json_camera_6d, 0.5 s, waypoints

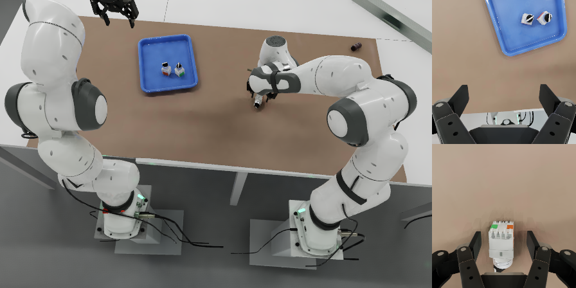R 200 -210 1313, -2 43 90, 93 34 -14, 65. L -339 -420 1027, 0 48 87, 99 13 -8, 87. Camera 1114, 2 -43 -90
{"right": {"position": [0.200, -0.210, 1.313], "rotation": [0.368, -0.837, 0.406, 0.930, 0.340, -0.142], "gripper": 0.065}, "left": {"position": [-0.339, -0.420, 1.027], "rotation": [0.149, -0.866, 0.478, 0.989, 0.128, -0.076], "gripper": 0.087}}

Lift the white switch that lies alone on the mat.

{"right": {"position": [0.199, -0.210, 1.313], "rotation": [0.367, -0.837, 0.405, 0.930, 0.339, -0.142], "gripper": 0.023}, "left": {"position": [-0.339, -0.420, 1.027], "rotation": [0.149, -0.866, 0.478, 0.989, 0.128, -0.076], "gripper": 0.087}}
